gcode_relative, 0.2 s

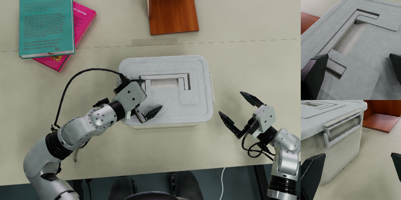R 285 -231 116, 76 63 -14, 63 -77 -4, 82. L 310 -4 158, 47 -76 -45, -86 -50 -6, 79. Camera 78 7 918, 28 -1 -96, -5 -100 0

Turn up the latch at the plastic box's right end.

T1 G91 G1 X0.0 Y7.5 Z-0.8 A0.2 B-0.3 C0.1 S81.8
T2 G91 G1 X0.0 Y0.2 Z0.4
